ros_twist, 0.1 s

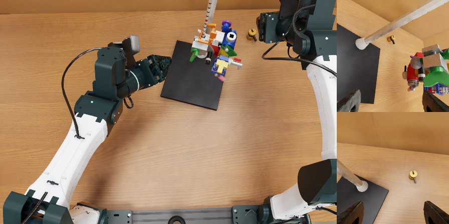R 489 -237 304, 73 12 -67, 14 -99 -2, 61. L 395 49 258, 62 -66 -43, -15 -63 76, 61. Camera 34 43 928, 32 -1 -95, -3 -100 0

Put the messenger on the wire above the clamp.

right_twist: {linear: {x: 0.082, y: -0.030, z: -0.113}, angular: {x: -0.05, y: 0.18, z: 0.01}}
right_gripper: {position: 0.062}
left_twist: {linear: {x: -0.019, y: 0.063, z: -0.060}, angular: {x: 0.42, y: -0.07, z: -0.24}}
left_gripper: {position: 0.061}
